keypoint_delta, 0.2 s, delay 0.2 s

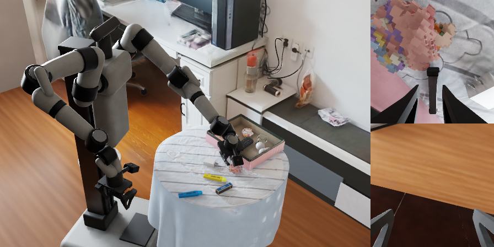R -238 1070 1084, -1 100 0, 84 1 -54, 89. L 190 1213 1497, -7 97 21, -96 -1 -28, 27. Camera 1249, 0 56 83, 100 0 0

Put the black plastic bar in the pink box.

R500500500500500500500500500 L499516502517501505483501494
